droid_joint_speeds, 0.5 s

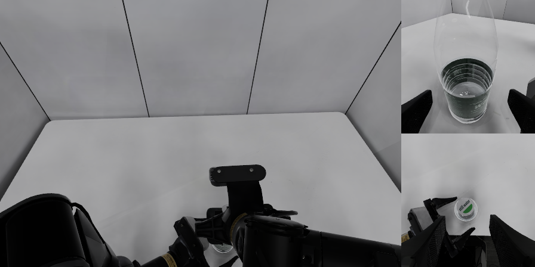R joints 71 86 -64 -34 66 79, 206 -60 220, 53 2 -85, 6 -100 1, 57. L joints -60 120 -28 -2 -65 3, 222 -40 51, 50 -77 -39, -84 -54 0, 99. Camera 26 5 636, 69 -1 -73, -2 -100 0

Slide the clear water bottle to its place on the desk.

[0.00, 0.00, 0.00, 0.00, 0.00, 0.00, 0.43, 0.00, 0.05, -0.06, 0.01, 0.01, 0.00, 0.00]
